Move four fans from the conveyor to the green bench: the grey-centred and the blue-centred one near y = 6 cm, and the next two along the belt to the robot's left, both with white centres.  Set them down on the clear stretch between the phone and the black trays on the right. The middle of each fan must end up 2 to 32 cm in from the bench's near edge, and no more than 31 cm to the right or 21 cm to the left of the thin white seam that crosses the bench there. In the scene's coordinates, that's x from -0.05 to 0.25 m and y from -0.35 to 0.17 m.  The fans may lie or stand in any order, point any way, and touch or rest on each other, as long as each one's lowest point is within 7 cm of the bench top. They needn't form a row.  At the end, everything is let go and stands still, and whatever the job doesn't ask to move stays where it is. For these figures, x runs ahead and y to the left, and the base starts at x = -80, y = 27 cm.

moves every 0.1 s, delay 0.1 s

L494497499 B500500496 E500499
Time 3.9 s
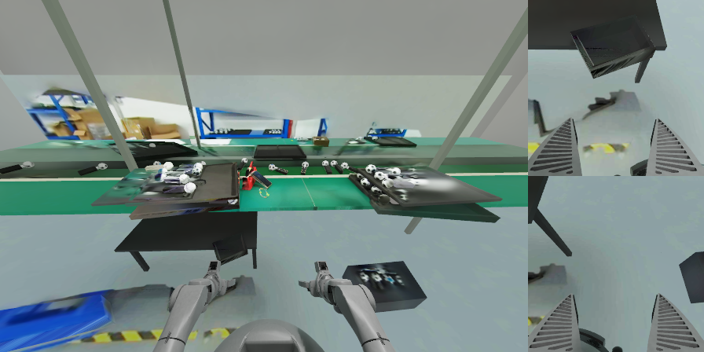C530 R562714347499588548600501500119e553608231 L446715350498587549600501502119e437608232 E500530

L488494498501499499500
L476488493502498497500
L468483490503497496500
L455474487504497497500
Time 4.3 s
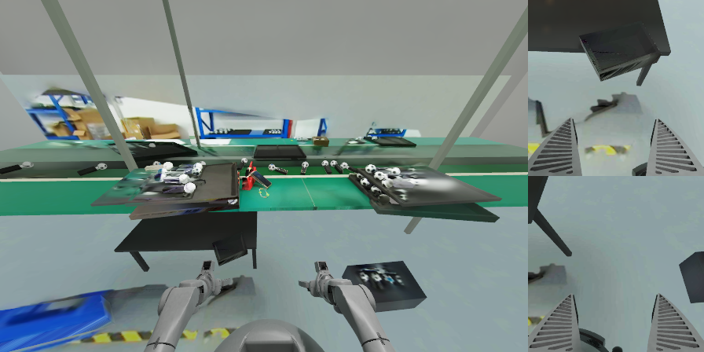C530 R562714347499588548600501500119e553608231 L438711349499586551600498505119e434606228 E500530

L449468484504498497500
L444464480504499498500
L445463478504499499500
L446463477503499500500
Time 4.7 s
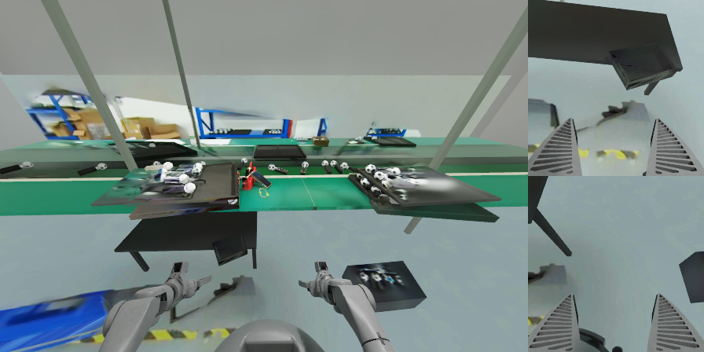C530 R562715347499588548600501500119e553608231 L419699345500582557600494508119e426602218 E500530

L448463477502499501500
L449461477502500502500
L450460477502500502500
L451459477502500502500
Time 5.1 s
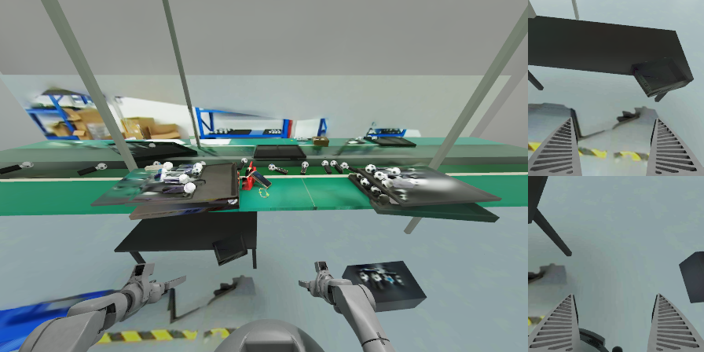C530 R562715347499588548600501500119e553608231 L393680336497579561599496510119e417593206 E500530

L452458476502500502500
L453458475501500503500
L453459475500500503500
L455458475500499503500
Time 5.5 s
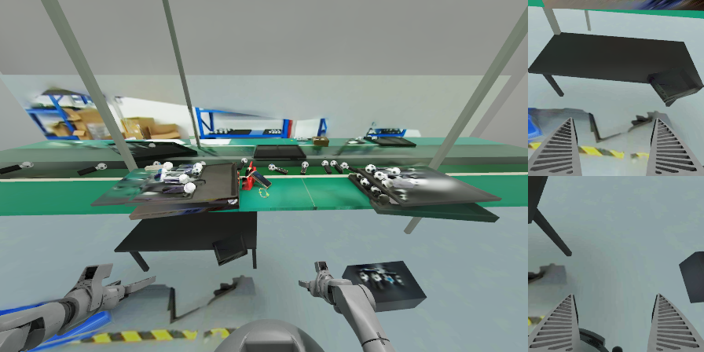C530 R562715347499588548600501500119e553608231 L371662327493577564599499511119e411583198 E500530

L455457474501499504500
L456456474501499504500
L456455476500498504500
L457454476500498504500
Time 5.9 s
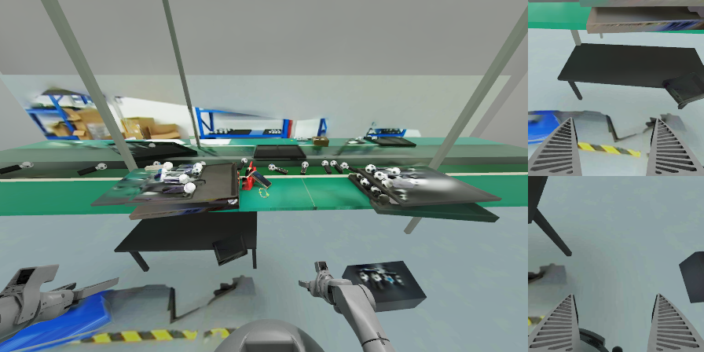C530 R562715347499588548600501500119e553608231 L351643317487575565599505514119e406573192 E500530

L458455474500497504500
L458456473500496504500
L458455473501496504500
L459455473501496504500
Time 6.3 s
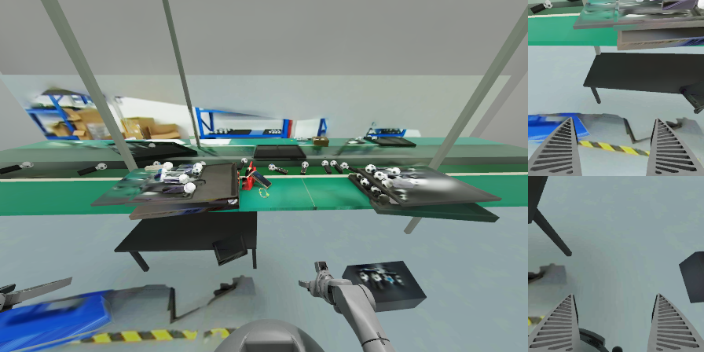C530 R562715347499588548600501500119e553608231 L332622306478572565597512520119e403564188 E500530

L459454474501495504500
L466459478501496504500
L472466481501496503500
L481477487500497501500
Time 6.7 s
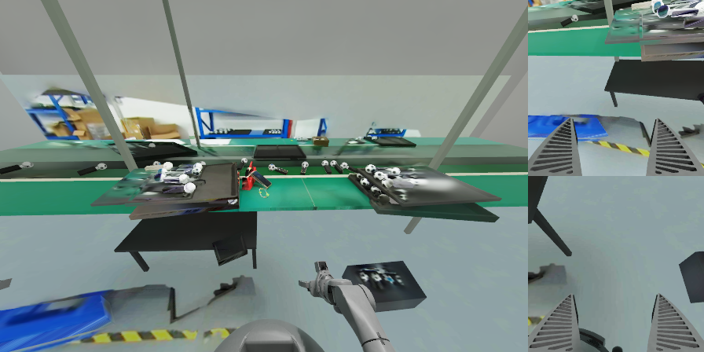C530 R562715347499588548600501500119e553608231 L315604296469569565595518526119e401557185 E500530

L489486491500498501500
L496494495
L499499498e499494498
Le499495499
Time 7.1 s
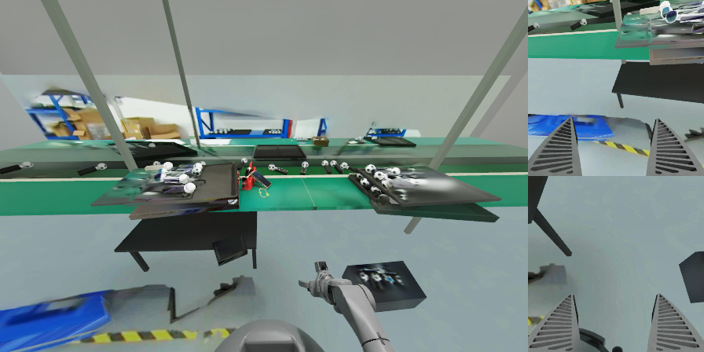C530 R562715347499588548600501500119e553608231 L311599293466568565594519529119e400554185 E500530

hold
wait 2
B503504495
B507507490
B510511486
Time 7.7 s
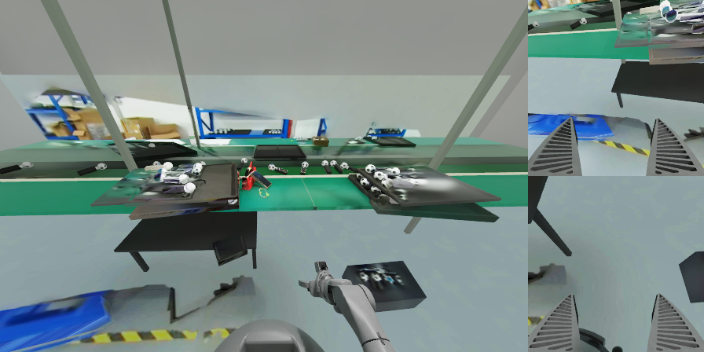C530 R563715347499588548600501500119e552608231 L311599294466569564594519529119e400553185 E500530

B513513483
B515515482
B515515482
B516516482
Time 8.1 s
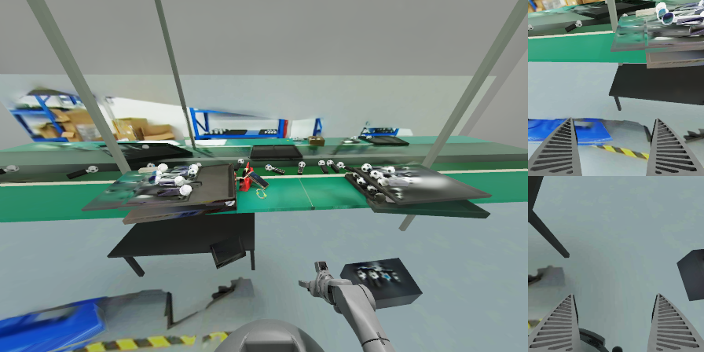C530 R561713348499588548600501500119e552606232 L310597293466569564594519529119e400551184 E500530

B516516482
B516516482
B516516482
B515516482
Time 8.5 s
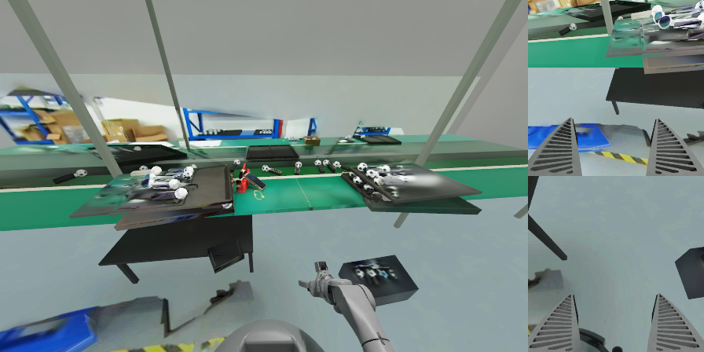C530 R561716347499588548600501500119e551609231 L309600293466569564594519529119e399554184 E500530

B515516482
B515516481
B515516481
B515516481
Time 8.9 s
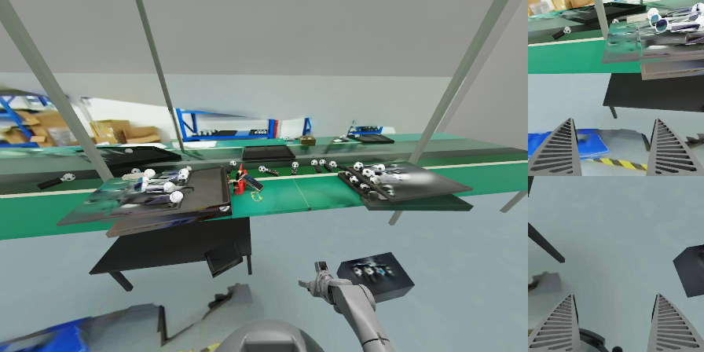C530 R561717346498588548600501501119e553610230 L310601289466569564594519530119e401556181 E500530

B516516482
B516516482
B516516482
B515516482
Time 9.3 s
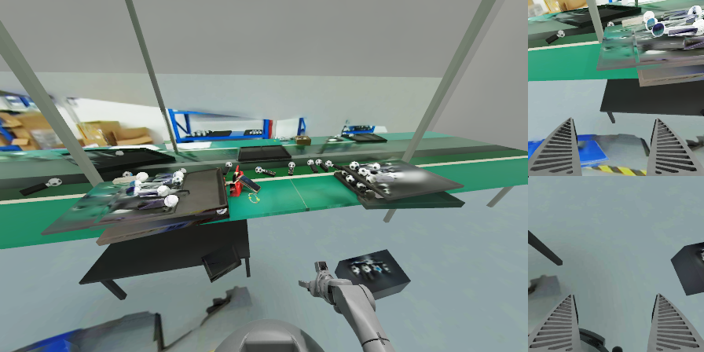C531 R559718340499588548600501500119e549612224 L308602287466569564594519529119e397557178 E500530

B515516482
B515515482
B515515482
B515515482
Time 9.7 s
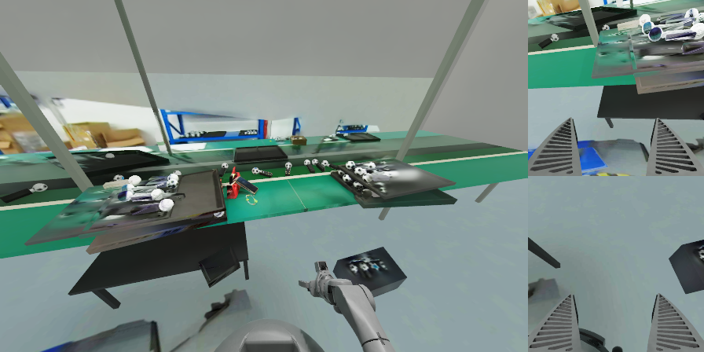C530 R561716347499588548600501500119e552610231 L310600293466569564594519529119e400555184 E500530

B515516482
B515516481
B516516481
B516516481
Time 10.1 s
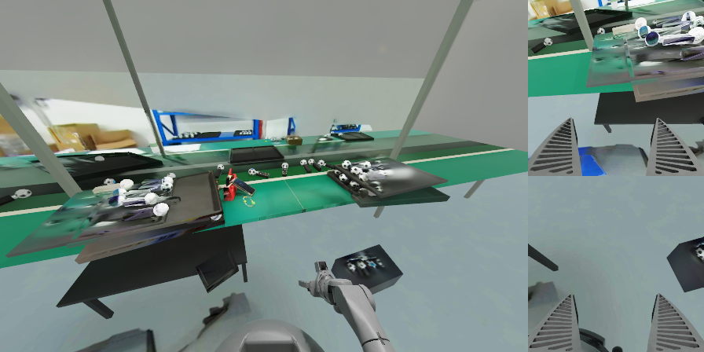C530 R562715346499588548600501500119e552608230 L310599292466569564594519529119e400554183 E500530

B516516482
B515516482
B515516482
B515516482
